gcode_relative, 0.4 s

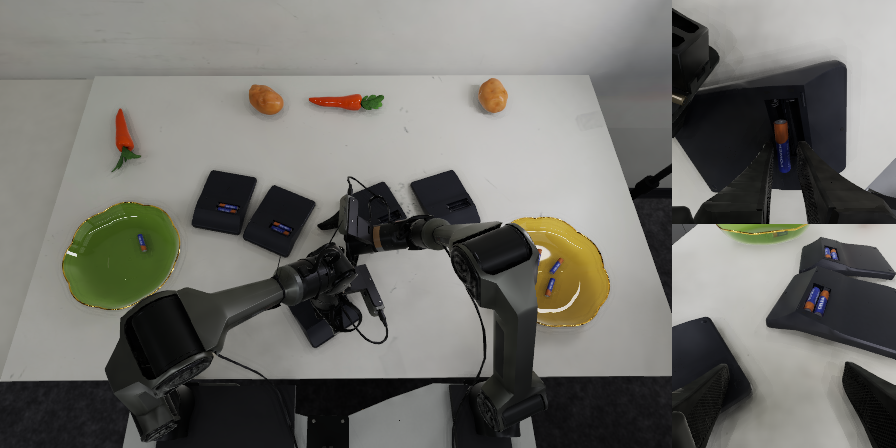R 320 20 21, 5 88 -48, 100 -6 -2, 94. L 182 16 41, -5 8 -100, -94 -35 2, 17. Camera 5 -5 857, 41 -1 -91, -1 -100 0

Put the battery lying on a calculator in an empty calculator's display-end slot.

T1 G91 G1 X0.3 Y-0.1 Z0.7
T2 G91 G1 X0.9 Y0.3 Z1.4 A-0.3 B-0.5 C0.0 S13.7
